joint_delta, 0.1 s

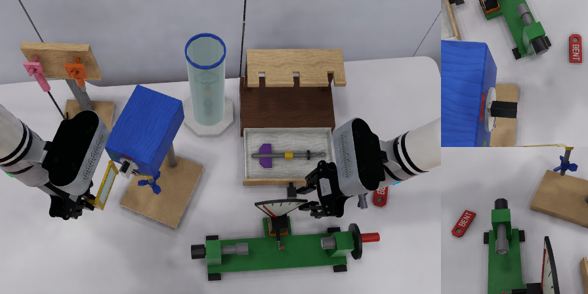R joints 41 77 62 74 98 -71 -245, 352 -131 155, 1 54 -84, 100 -3 0, 21. L joints -111 -73 69 -67 -35 -62 140, 362 217 208, -7 -21 -98, -94 35 -1, 6. Camera 133 33 914, 39 -4 -92, -9 -100 0

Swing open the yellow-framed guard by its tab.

R500500500500500500500501 L515482497556531472548496
